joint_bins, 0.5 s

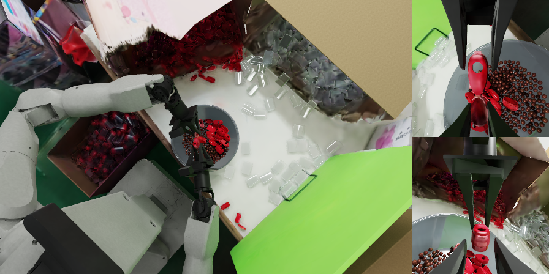R joints 16 -29 26 124 14 -3 18, 413 8 206, 63 76 -13, 70 -50 51, 30. L joints 20 45 -38 -109 -2 -12 69, 450 51 195, -11 -78 -62, -72 49 -49, 18. Camera 385 -68 1225, 7 8 -99, 68 -74 -1

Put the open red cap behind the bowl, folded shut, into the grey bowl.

125 130 130 126 129 127 128 88 128 128 128 128 128 128 128 38
